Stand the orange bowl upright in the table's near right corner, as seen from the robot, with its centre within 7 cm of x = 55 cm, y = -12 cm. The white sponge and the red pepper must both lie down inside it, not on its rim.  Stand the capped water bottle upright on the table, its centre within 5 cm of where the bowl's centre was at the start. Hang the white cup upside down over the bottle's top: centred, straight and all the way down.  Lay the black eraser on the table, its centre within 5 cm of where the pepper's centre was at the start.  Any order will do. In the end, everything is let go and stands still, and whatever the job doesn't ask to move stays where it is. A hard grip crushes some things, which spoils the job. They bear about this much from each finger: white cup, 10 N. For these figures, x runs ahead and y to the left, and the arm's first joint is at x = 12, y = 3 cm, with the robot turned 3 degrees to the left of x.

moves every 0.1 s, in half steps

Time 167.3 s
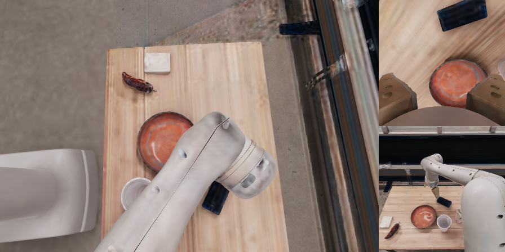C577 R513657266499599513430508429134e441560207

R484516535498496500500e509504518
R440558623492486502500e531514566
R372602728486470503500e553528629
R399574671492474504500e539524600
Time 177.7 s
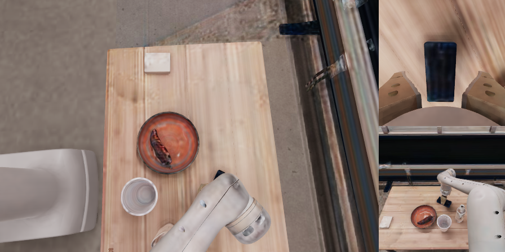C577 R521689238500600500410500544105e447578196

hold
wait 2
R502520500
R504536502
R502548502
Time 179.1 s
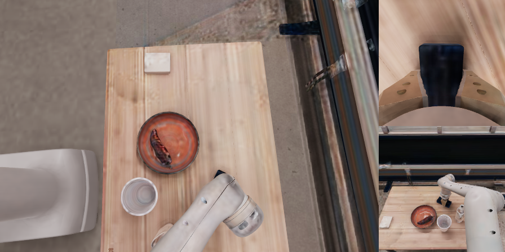C577 R521702238500600500410500544059e451584197

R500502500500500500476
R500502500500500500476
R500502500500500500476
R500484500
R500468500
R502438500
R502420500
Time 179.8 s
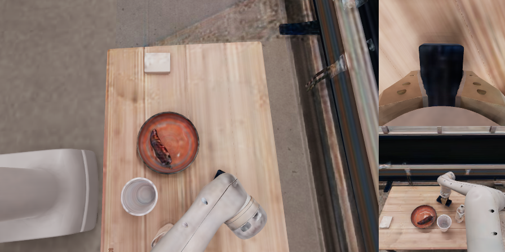C577 R521695238499600500410499544057e449581197

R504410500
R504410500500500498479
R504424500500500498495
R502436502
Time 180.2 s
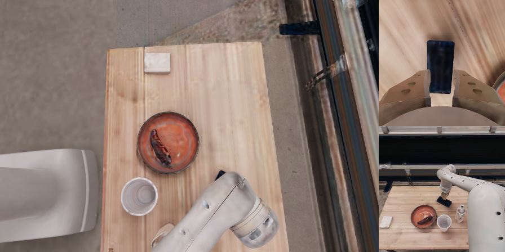C577 R521680238500600500410500544034e446574197

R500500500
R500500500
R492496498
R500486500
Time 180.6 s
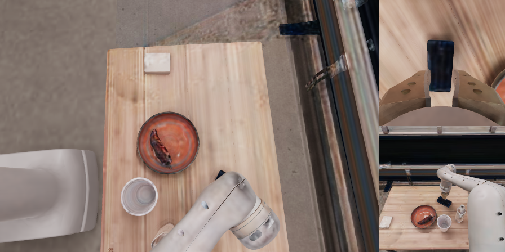C577 R521680238500600500410500544034e445573197

R500494500
R498494500
R498496500
R504512506500502502519
R507530510500504502519
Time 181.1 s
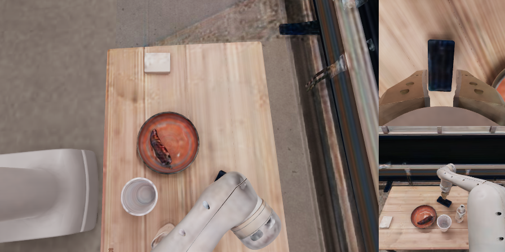C577 R522681239500600500411500545046e446574197

R509546514500504500532
R509550514500502500524
R505552510500502500533
R506552508500504500523
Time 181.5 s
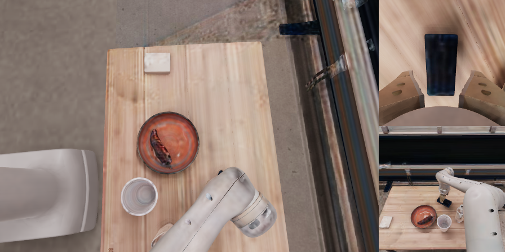C577 R524690241500600500412500547089e450580199

R502552502500504502521
R500552502500502500511
R500546500500500500505
R498538500
